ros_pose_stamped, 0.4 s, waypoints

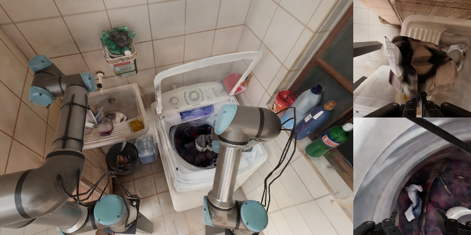R 438 -225 512, -14 -5 -99, 60 79 -12, 62. L 458 508 974, 7 -17 -98, 91 42 -1, 9. Camera -105 14 1737, 56 2 -83, 4 -100 0
right_pose: {position: {x: 0.4383, y: -0.2255, z: 0.5122}, orientation: {x: -0.320, y: -0.944, z: 0.044, w: 0.059}}
right_gripper: {position: 0.0621}
left_pose: {position: {x: 0.4580, y: 0.5075, z: 0.9738}, orientation: {x: 0.537, y: 0.839, z: -0.052, w: 0.074}}
left_gripper: {position: 0.0094}

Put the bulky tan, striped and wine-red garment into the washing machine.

right_pose: {position: {x: 0.4375, y: -0.2254, z: 0.5451}, orientation: {x: -0.321, y: -0.944, z: 0.044, w: 0.059}}
right_gripper: {position: 0.0625}
left_pose: {position: {x: 0.4550, y: 0.5063, z: 1.0087}, orientation: {x: 0.543, y: 0.834, z: -0.032, w: 0.093}}
left_gripper: {position: 0.0001}
